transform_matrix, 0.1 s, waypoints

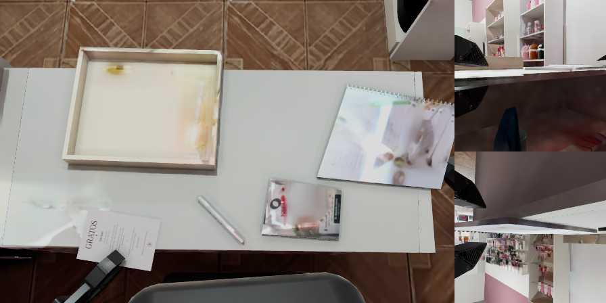R 350 -422 8, 74 67 -10, 7 7 100, 47. L 156 239 2, 77 -64 -9, -7 6 -100, 26. Camera 148 -2 860, 26 3 -97, 2 -100 -3
right matrix: -0.670 0.067 0.739 0.350 0.742 0.068 0.667 -0.422 -0.005 0.995 -0.095 0.008; gripper: 0.047
left matrix: -0.640 -0.067 0.765 0.156 -0.768 0.057 -0.638 0.239 -0.001 -0.996 -0.088 0.002; gripper: 0.026

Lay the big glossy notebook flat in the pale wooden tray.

right matrix: -0.664 0.074 0.744 0.366 0.748 0.053 0.662 -0.407 0.010 0.996 -0.090 0.010; gripper: 0.041
left matrix: -0.638 -0.058 0.768 0.156 -0.770 0.055 -0.636 0.239 -0.006 -0.997 -0.080 0.002; gripper: 0.025
